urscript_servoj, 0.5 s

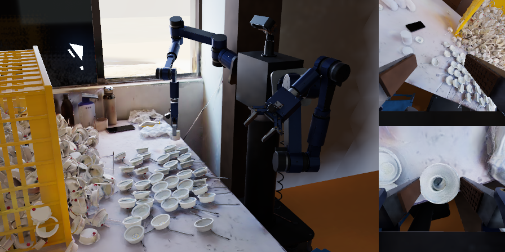R joints -10 24 -114 91 68 81, 316 -322 65, 1 0 -100, -33 -94 0, 59. L joints -98 -81 -148 111 -132 156, 310 528 369, 76 0 -65, 34 -85 40, 75. Camera 933 1618 845, -32 -88 -34, -94 34 0
servoj([-0.1725, 0.4224, -1.9964, 1.5832, 1.1854, 1.4157]) # right
rq_move(56) # right
servoj([-1.7050, -1.4142, -2.5872, 1.9423, -2.2955, 2.7305]) # left
rq_move(1) # left

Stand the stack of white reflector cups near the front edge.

servoj([-0.2199, 0.4452, -1.9835, 1.5414, 1.1543, 1.4285]) # right
rq_move(69) # right
